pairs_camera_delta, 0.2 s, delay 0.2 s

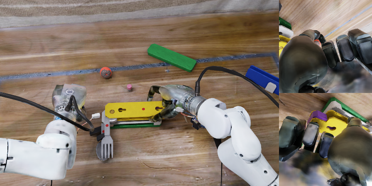R 41 53 958, -52 49 70, 3 83 -55, 52, tips -15 -129 247, -14 -193 248, 5 -144 145, 30 -140 147, 46 -147 132. L -176 34 952, -10 27 96, -27 -93 23, 0, tips -39 160 225, -40 168 225, -22 150 141, 1 149 140, 15 160 128. Camera 881, 0 -57 -82

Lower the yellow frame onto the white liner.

R: position x=-1 y=+0 z=-3 rotation rx=-0.4 ry=+0.0 rz=-0.1 grip=-45 index index_x=+0 index_y=+0 index_z=+0 little little_x=+0 little_y=+0 little_z=+0 | L: position x=+0 y=+0 z=+0 thumb thumb_x=+0 thumb_y=+0 thumb_z=+0 index index_x=+0 index_y=+0 index_z=+0
